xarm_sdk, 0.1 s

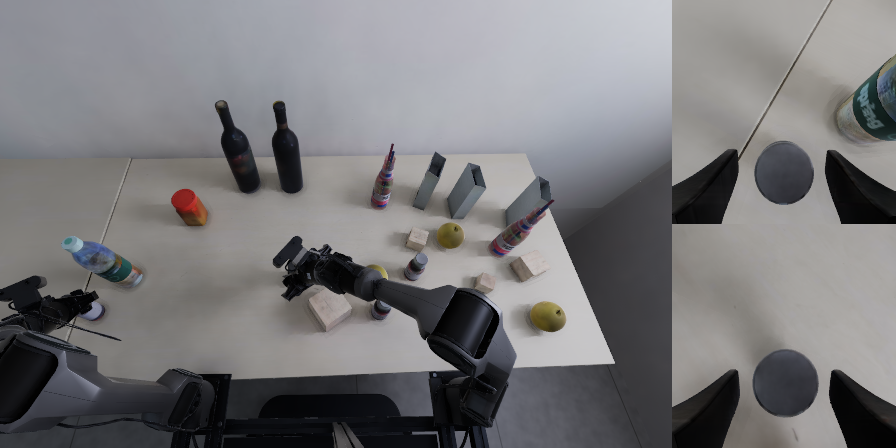R 287 88 86, 33 44 -83, 79 -61 -1, 64. L 200 621 95, 50 28 -82, 49 -87 0, 65. Camera -3 9 861, 48 -3 -88, -1 -100 2
right.set_servo_cartesian([287.2, 88.2, 86.4, -179.5, -33.4, 52.3])
right.set_gripper_position(549)
left.set_servo_cartesian([200.4, 621.4, 95.2, 180.0, -34.6, 29.3])
left.set_gripper_position(549)

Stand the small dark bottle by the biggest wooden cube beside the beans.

right.set_servo_cartesian([289.4, 90.1, 98.4, -179.8, -35.0, 52.6])
right.set_gripper_position(550)
left.set_servo_cartesian([200.0, 619.8, 100.4, 179.8, -35.0, 29.4])
left.set_gripper_position(555)
